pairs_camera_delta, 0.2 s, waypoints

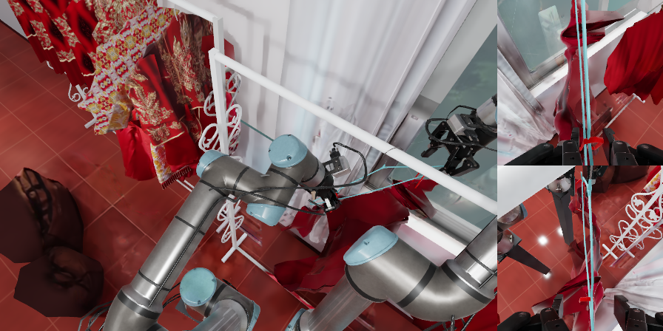R 482 -2 837, -31 56 77, -14 -83 54, 59. L 245 92 901, 54 41 74, 12 83 -55, 29. Camera 2360, 0 -55 -83

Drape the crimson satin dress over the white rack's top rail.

R: position x=-6 y=+11 z=+15 rotation rx=-0.6 ry=-3.4 rz=+2.9 grip=+1 | L: position x=-1 y=+0 z=-1 rotation rx=+0.0 ry=-0.5 rz=-0.8 grip=-29
